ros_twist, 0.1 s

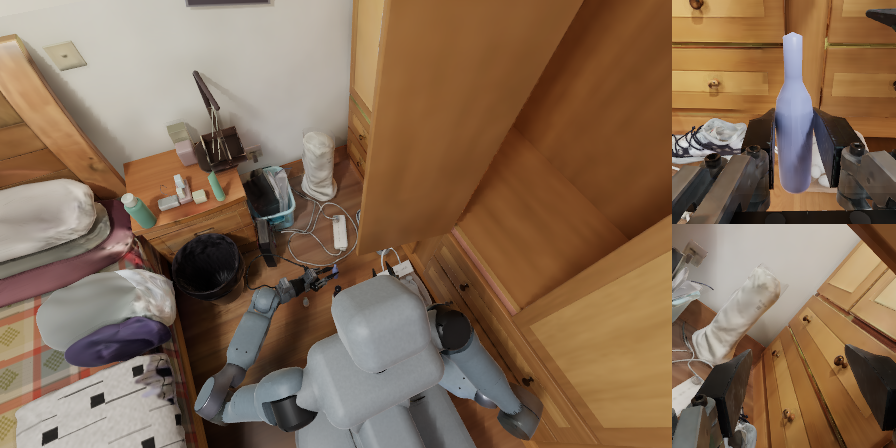R 318 -224 438, 99 -12 8, -14 -71 69, 63. L 401 -74 372, 9 -98 -17, -100 -9 -1, 24. Camera -100 143 1632, 47 -21 -86, -40 -92 0

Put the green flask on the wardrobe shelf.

right_twist: {linear: {x: 0.049, y: 0.095, z: -0.069}, angular: {x: 0.59, y: 0.23, z: 0.24}}
right_gripper: {position: 0.064}
left_twist: {linear: {x: 0.000, y: 0.000, z: 0.000}, angular: {x: 0.00, y: 0.00, z: 0.00}}
left_gripper: {position: 0.000}
